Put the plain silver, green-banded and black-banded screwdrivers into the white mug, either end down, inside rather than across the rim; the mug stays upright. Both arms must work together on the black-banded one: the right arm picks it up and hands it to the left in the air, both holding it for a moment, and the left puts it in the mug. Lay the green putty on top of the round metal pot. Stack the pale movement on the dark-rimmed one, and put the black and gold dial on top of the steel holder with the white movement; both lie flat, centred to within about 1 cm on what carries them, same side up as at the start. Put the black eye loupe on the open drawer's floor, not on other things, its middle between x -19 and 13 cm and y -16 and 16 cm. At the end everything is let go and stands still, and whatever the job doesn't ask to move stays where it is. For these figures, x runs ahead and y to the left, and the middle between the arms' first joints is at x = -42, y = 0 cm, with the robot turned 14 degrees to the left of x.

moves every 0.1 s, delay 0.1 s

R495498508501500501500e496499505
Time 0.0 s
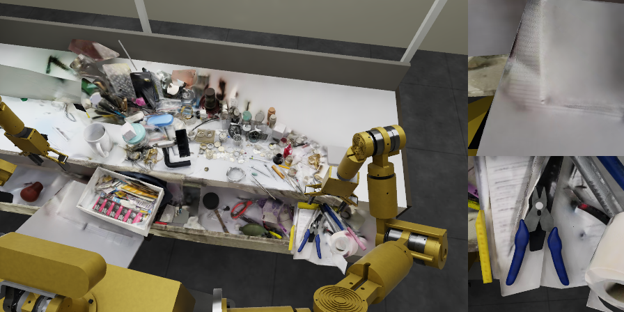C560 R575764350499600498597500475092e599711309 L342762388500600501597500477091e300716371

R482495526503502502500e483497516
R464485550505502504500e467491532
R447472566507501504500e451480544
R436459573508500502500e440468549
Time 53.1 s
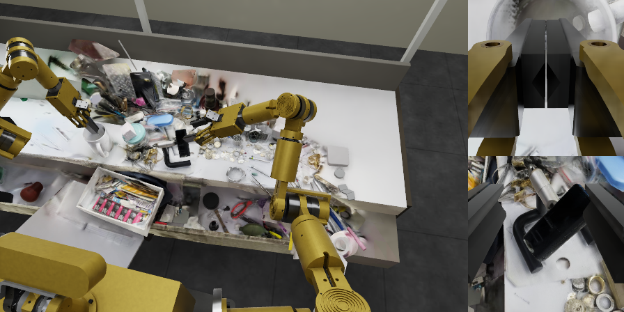C560 R463725401427564524530499595047e532709329 L373753419515599499495500400001e317695384

hold
hold
hold
L500500500500500500517
L500500500500500500517
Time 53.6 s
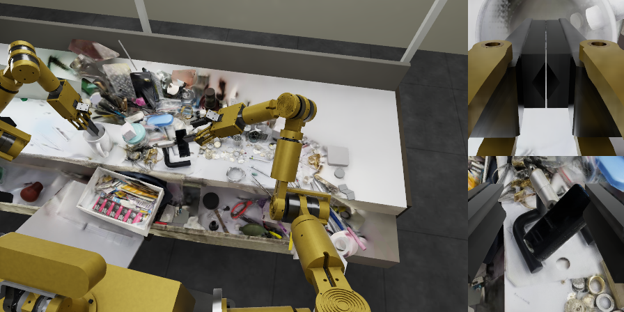C560 R463725401427564524530499595047e532709329 L373753419515599500495500400003e317696384

L499500500500500500514
hold
hold
hold
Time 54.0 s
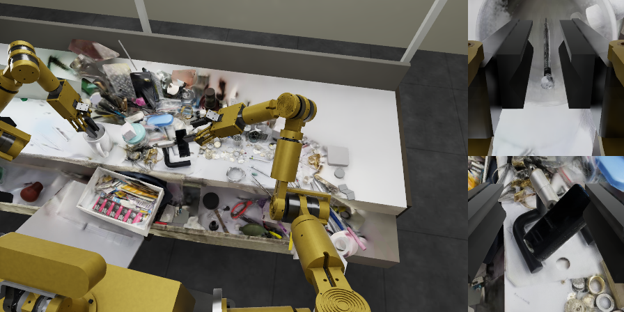C560 R463725401427564524530499595047e532709329 L373753419515599500495500400016e317696384

hold
L500496500
L499493500
L499491501
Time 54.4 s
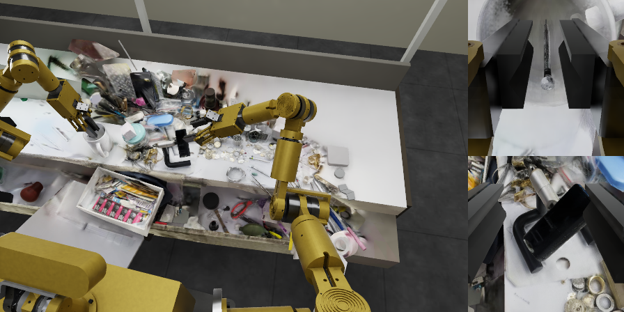C560 R463725401427564524530499595047e532709329 L373752419515599500495501400016e317695384

L499491501
L499490501500500499518
L499488500500500499518
L498487501500500500511
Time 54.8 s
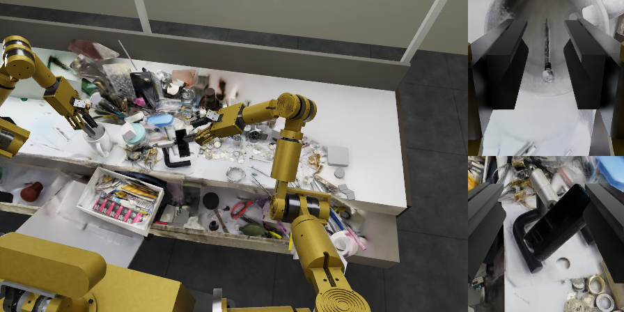C560 R463725401427564524530499595047e532709329 L372748419516599500495500400032e317693385

L498487501
L499486501
L499486501
L500492501
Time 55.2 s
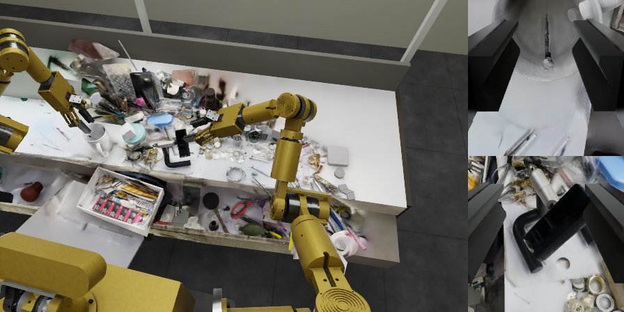C560 R463725401427564524530499595047e532709329 L371742420515599500496500400033e317690386

L500498500
L500500500
hold
R505506499498501497500e503499501
R518524496494504490500e509497503
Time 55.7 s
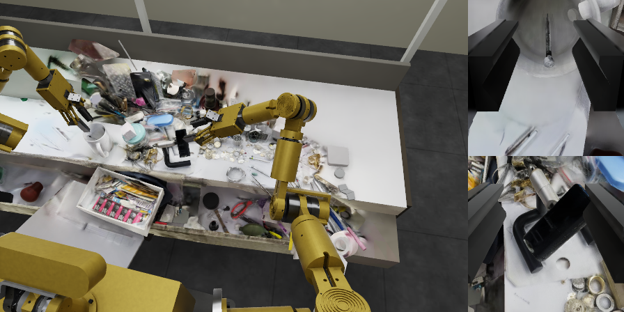C560 R463726400428565523530500595047e534709329 L371741420516599500496500400033e318689386

R538544493489508482500e518496504
R562558491486513474500e527493505
R587562491485518468500e533490506
R606557492487523466500e536489505
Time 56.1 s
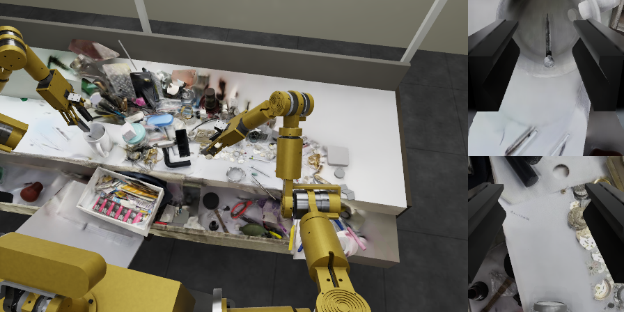C560 R487749396459590518549505587047e542707331 L371741420516599500496500400033e318689386

R614545491490525467500e536489503
R609530490493524470500e532489502
R592516491496520476500e526489501
R557506494498512485500e516493500
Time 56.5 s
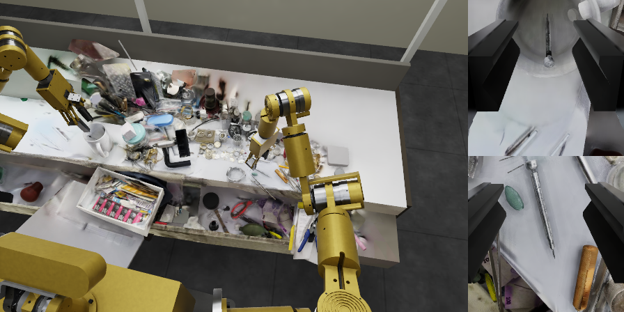C560 R530763391506599512575488565047e554703331 L371741420516599500496500400033e318689386

R523501498499505494500e506496500
R504500500
hold
hold
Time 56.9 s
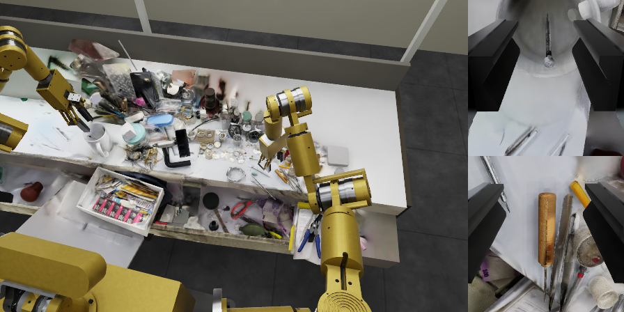C560 R536764391512599510577484561047e557702331 L371741420516599500496500400033e318689386

hold
R502505499500500500474
R504510499500500500474
R505513498500500500483
R504513497
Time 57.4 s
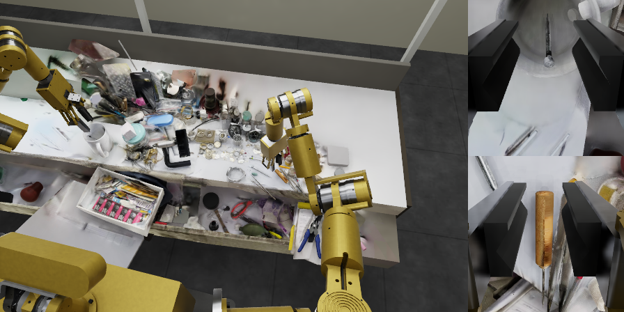C560 R537767391512599510578484561020e558704331 L371742420516599500496500400033e318689386

R505514497
R505513498
R504512499
R502510500
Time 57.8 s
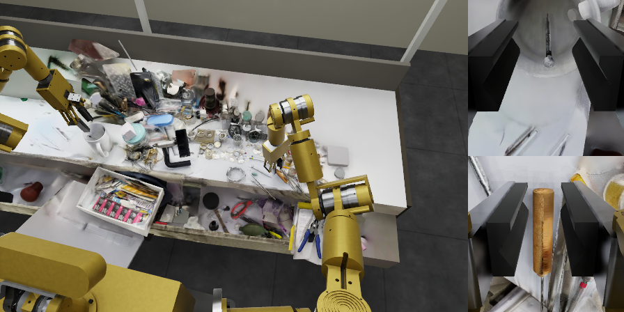C560 R539772390512599511578484561020e560707329 L371742420516599500496500400033e318689386

R501507500
R501505500
R501504500
R500503500
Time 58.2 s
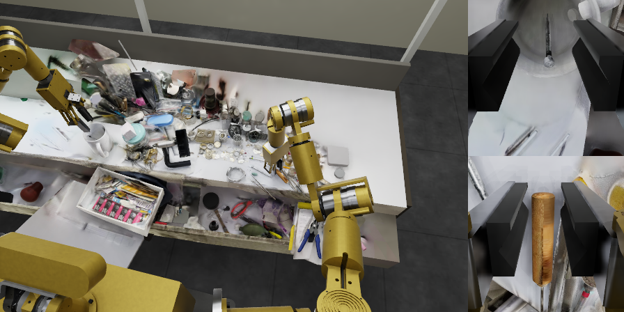C560 R539774390512599511578484561020e560708329 L371742420516599500496500400033e318689386

R500501499500500500489
R500500499500500500489
R500501500500500500493
R500501500500500500495
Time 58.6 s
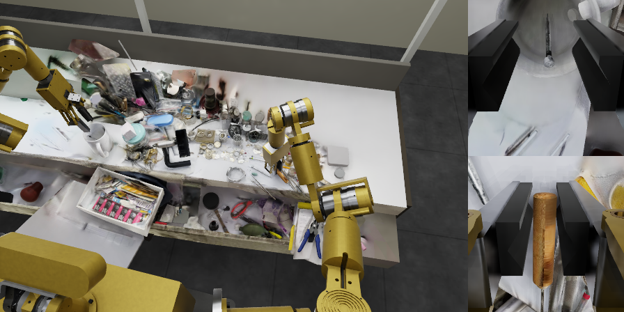C560 R539774390512599511578484561014e560709329 L371742420516599500496500400033e318689386

R500500500500500500495
R500500500500500500495
R498500502500500500504
R496499505
R494499507
R493499508
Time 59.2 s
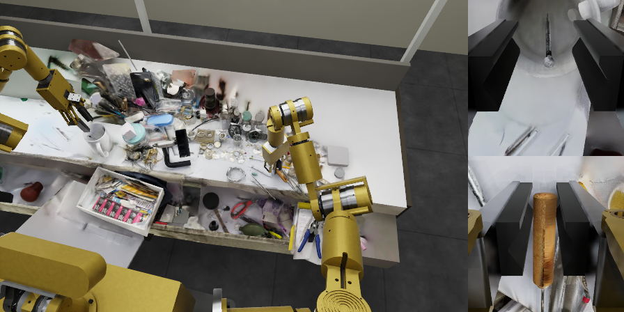C560 R538774392512599511578484561014e559708329 L371742420516599500496500400033e318689386

R494500507
R495500506
R497500503500500500514
R498500501500500500508
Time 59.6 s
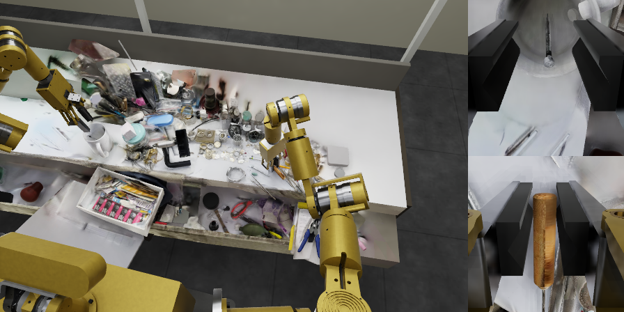C560 R536774394512599511578484561016e556706330 L371742420516599500496500400033e318689386

R499500500500500500505
hold
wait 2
R499494500
R499488499
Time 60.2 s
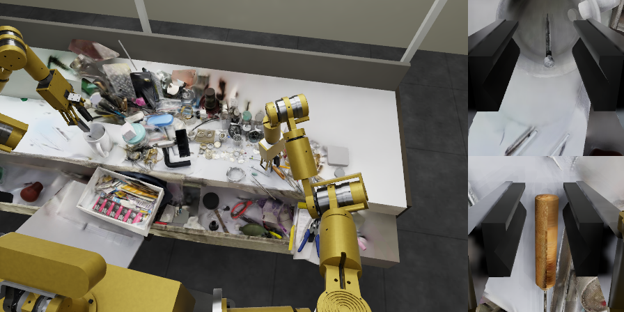C560 R536774394512599510578485561023e556705330 L371742420516599500496500400033e318689386

R493489500499497501508
R489493501498494502508
R487495500498494502522
R487495500498494502518
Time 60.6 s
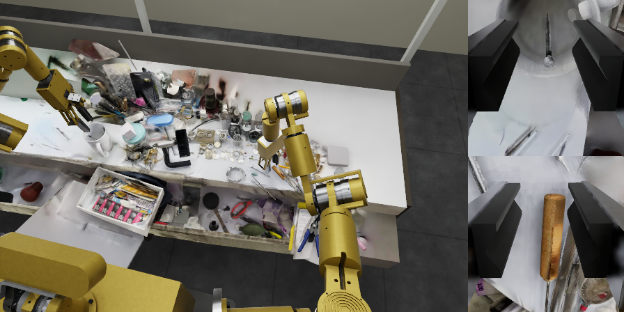C560 R533771393510599508574487566035e554703332 L371742420516599500496500400033e318689386

R486495501498494502511
R487495501498495502500
R492497500499497501500
R493497500499497501500
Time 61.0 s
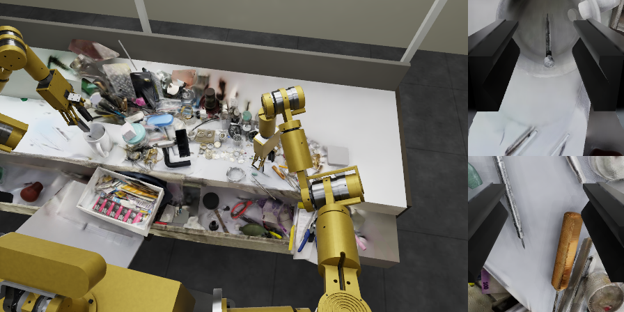C560 R529770394507600506569490571045e552700333 L371742420516599500496500400033e318689386

R491497500499495502500
R491496500499496502500
R491495500498496501500
R489493501498494502500
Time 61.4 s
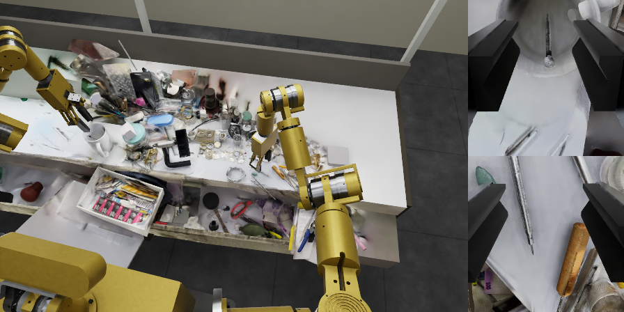C560 R525768393504600504564494576045e550697333 L371742420516599500496500400033e318689386

R488492501498494502500
R489492500498494502500
R487492500498494502500
R488492500498494502500
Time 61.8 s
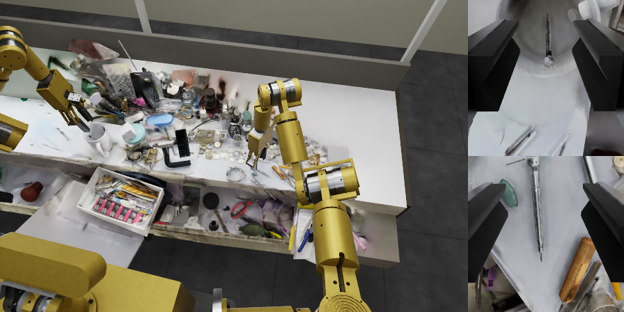C560 R520766393501600501557498582045e547693335 L371742420516599500496500400033e318689386

R492494500499497501500
R498498501
hold
hold
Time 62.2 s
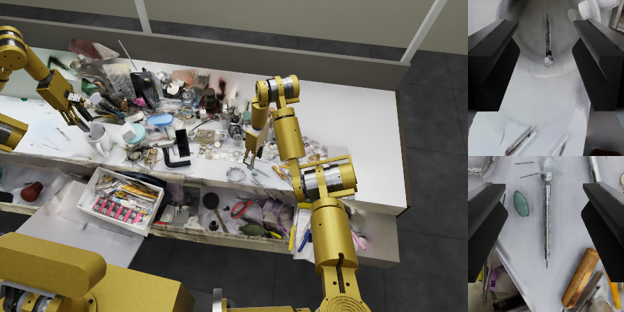C560 R518764393500600501554500584045e545690335 L371742420516599500496500400033e318689386

hold
R503503498500500500473
R507508495500500500473
R510510495500500500483
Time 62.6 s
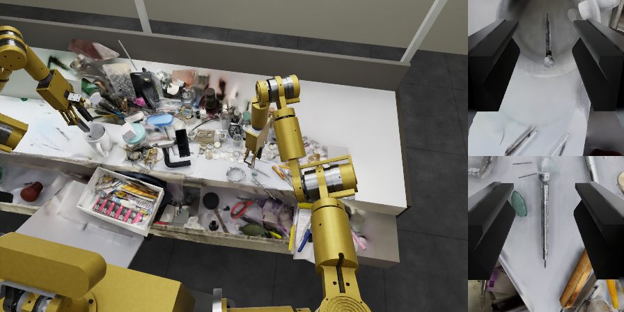C560 R519765393500600501554499584019e546692335 L371742420516599500496500400033e318689386

R511511494
R510511494
R511512495
R511511495
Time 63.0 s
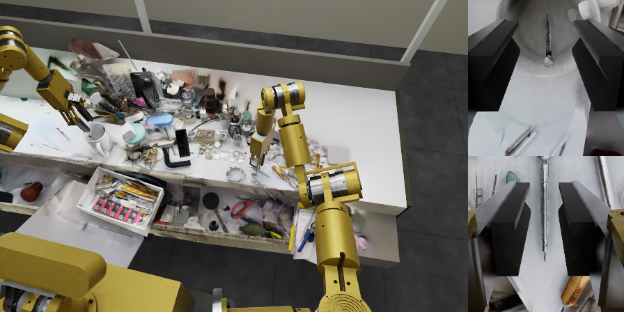C560 R523769391500600501554499584017e551698333 L371742420516599500496500400033e318689386

R510511494
R510511494
R510510494
R507506496
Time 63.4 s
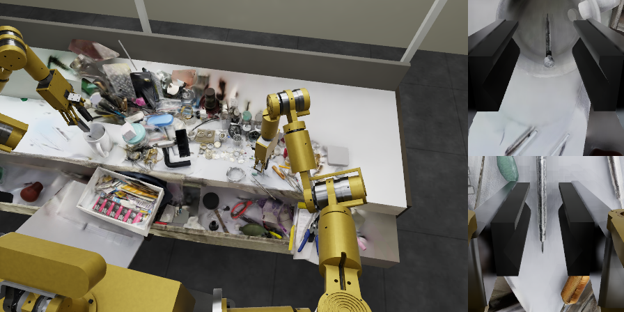C560 R527773389500600501554499584017e554702332 L371742420516599500496500400033e318689386

R504505498
R502505499
R502504499
R501503500
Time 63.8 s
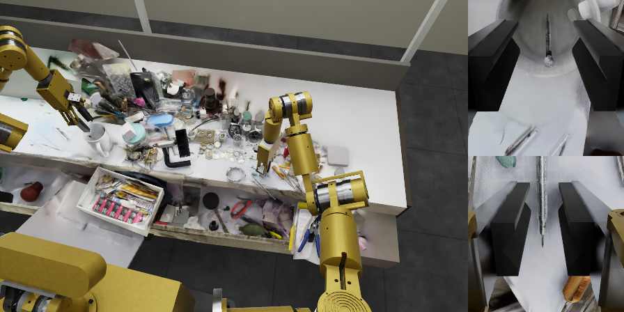C560 R528775388500600501555499584017e556703331 L371742420516599500496500400033e318689386

R500501500500499500483
R500501499500499500483
R500501500500500500492
hold
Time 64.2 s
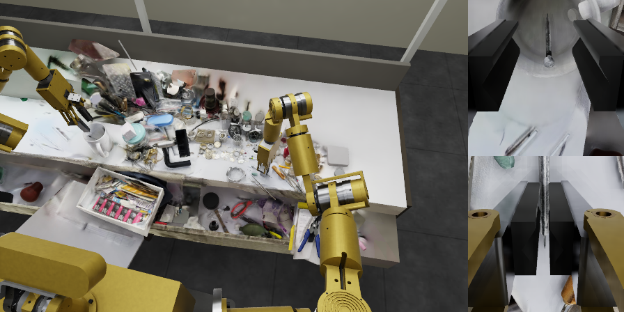C560 R528775388500600501554499584005e556704331 L371742420516599500496500400033e318689386

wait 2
R500494500
R500488500
R500486500
R500486501
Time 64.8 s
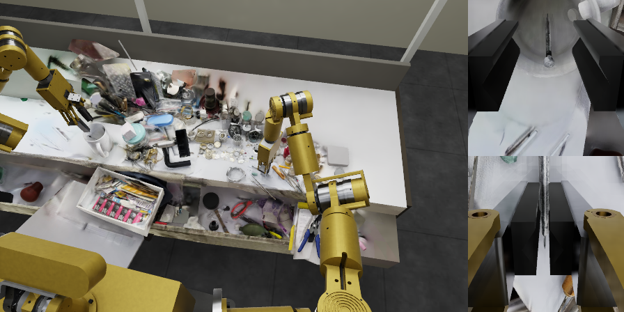C560 R528772387500600500554500584005e556702332 L371742420516599500496500400033e318689386

R500485501
R500485501
R500485501
R500485501
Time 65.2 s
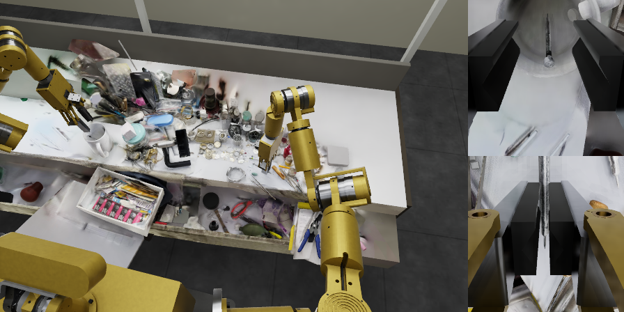C560 R529766387501600500554499584005e556699333 L371742420516599500496500400033e318689386

R499492502
R499497502
hold
hold
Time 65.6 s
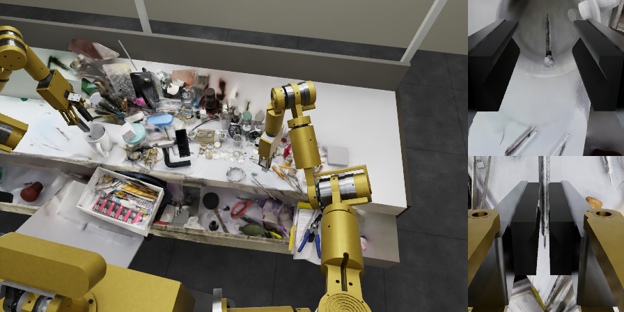C560 R528764388500600501554499584005e555699333 L371742420516599500496500400033e318689386

hold
R481498503502497506496e497503499
R435490512507491519496e490512498
R389473519512486533496e481522495
R371447519516485541496e476527493
R385427517518488543496e477530490
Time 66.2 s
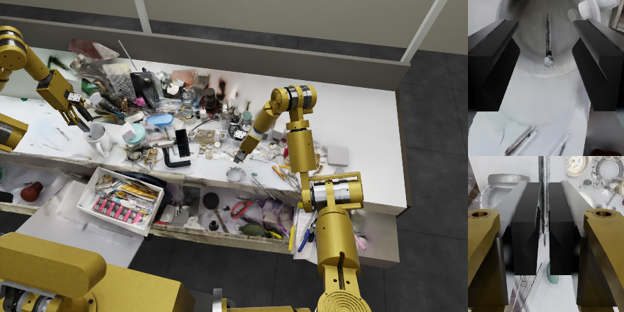C560 R495754395465593512540503592005e551703332 L371742420516599500496500400033e318689386

R417424513516493537496e480527490
R455447508510498524496e487518492
R484479503504499509496e495508496
R498498500
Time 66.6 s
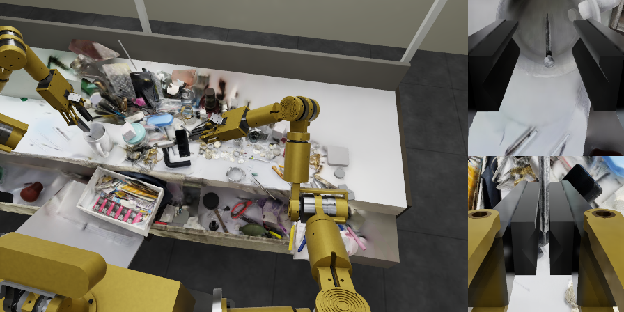C560 R465728400427564523530499595005e544712329 L371742420516599500496500400033e318689386

hold
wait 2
L513497500500501498500e506499501
L547489502500504491500e522497504
L586477500499508483500e541494505
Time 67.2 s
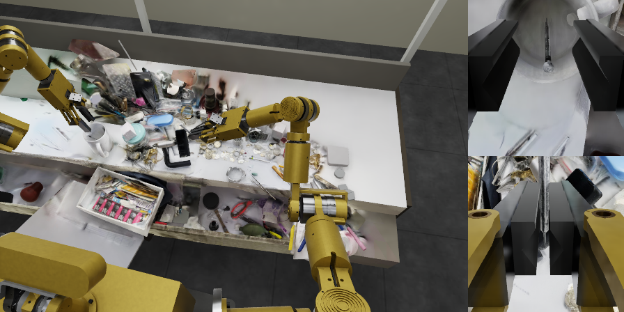C560 R465728400427564523530499595005e544712329 L379740420521598499493500400033e324688386

L617466492498510478500e557490504
L633459482497512477500e567487500
L631456470496513478500e569485495
L617459462495511481500e562486490
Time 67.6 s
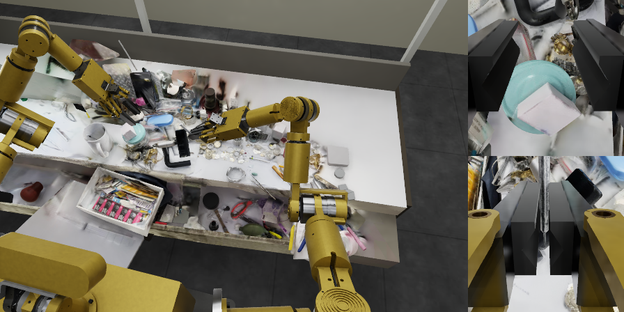C560 R465728400427564523530499595005e544712329 L423726416547588491480501402033e342685387

L589469464495509486500e549489489
L553481474497506492500e530493491
L522492487499503497500e512497496
L505498497
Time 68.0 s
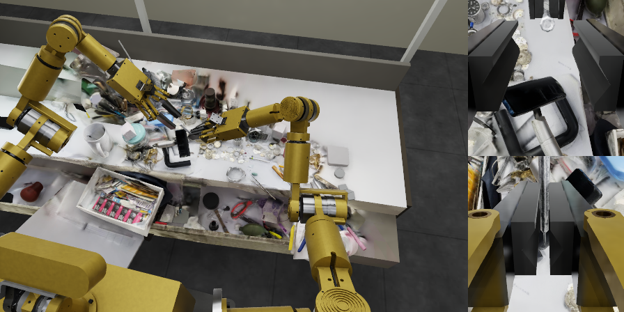C560 R465728400427564523530499595005e544712329 L455715403561577480469500405033e360681383

hold
hold
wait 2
L504506498e500507499
L513516494500499499500e503515497
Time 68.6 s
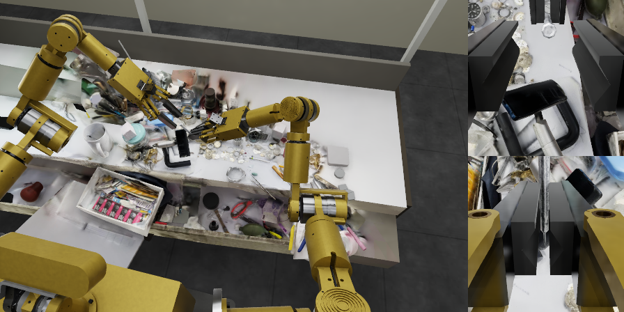C560 R465728400427564523530499595005e544712329 L456715404561577480469500405033e360682383

L514519493e504517497
L506513495e503509498
L501504498
hold
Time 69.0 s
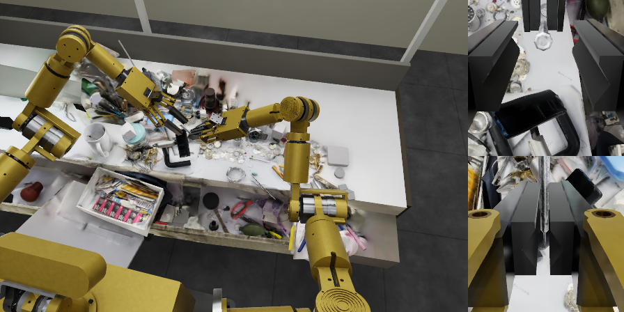C560 R465728400427564523530499595005e544712329 L459720402562576480470500405033e361686382

hold
hold
L501500500500500500467
L501500500500500500467
L500500500500500500479
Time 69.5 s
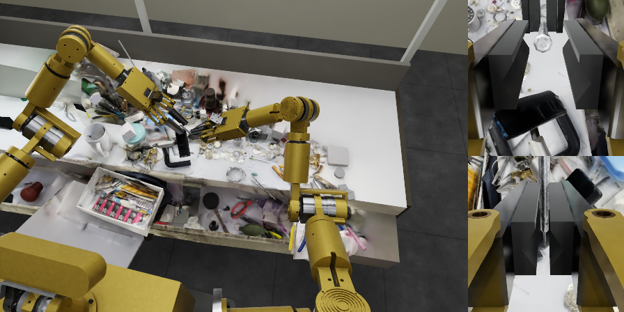C560 R465728400427564523530499596005e544712329 L459720402562576481470500405002e361686382

hold
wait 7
R499500500500500501540
R500500500500500500540
R500500500500500500536
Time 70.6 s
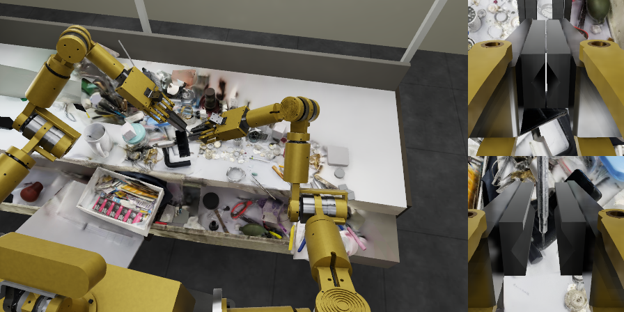C560 R465728400427564523530499595032e544712329 L459720402562576481470500405001e361686382

R499499500500500500516
hold
hold
hold
